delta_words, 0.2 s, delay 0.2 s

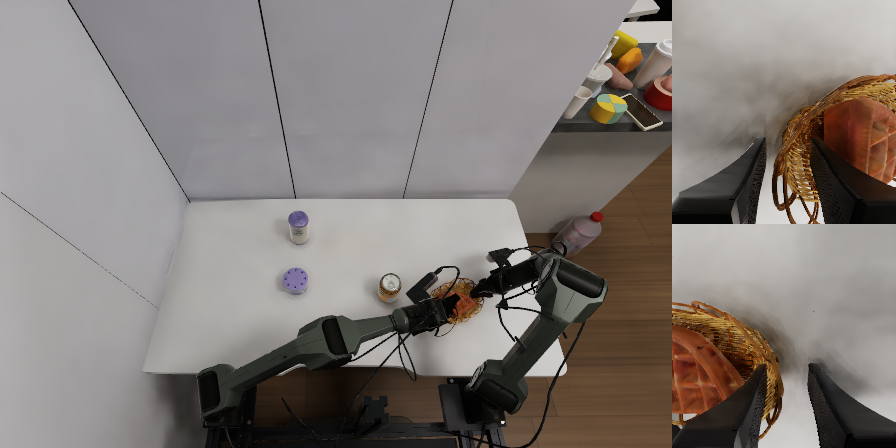R 416 1019 398, -47 88 0, 83 44 34, 31. L 276 1017 327, 28 92 26, 77 -38 51, 34. Camera 1044, -1 84 54, 100 1 0

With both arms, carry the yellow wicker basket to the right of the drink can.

R right 10 up 22 near 1 tipaway 0 open 1 L left 7 up 24 near 7 cw 1 open 1
